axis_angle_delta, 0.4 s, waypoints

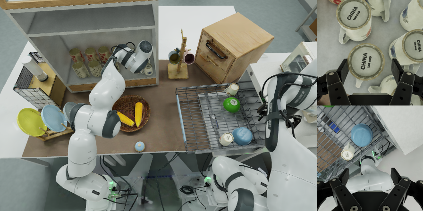R 186 -501 370, -18 5 -98, -59 -81 7, 88. L 764 122 171, 44 21 -87, 45 -89 1, 71. Camera -89 18 1090, 49 -2 -87, -5 -100 0

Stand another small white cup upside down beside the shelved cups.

right position: 4.9 7.8 -8.6; rotation: 0.31 0.71 0.63 40.8; gripper: 8.8
left position: -6.2 0.5 6.6; rotation: 0.11 0.38 -0.92 3.2; gripper: 7.0
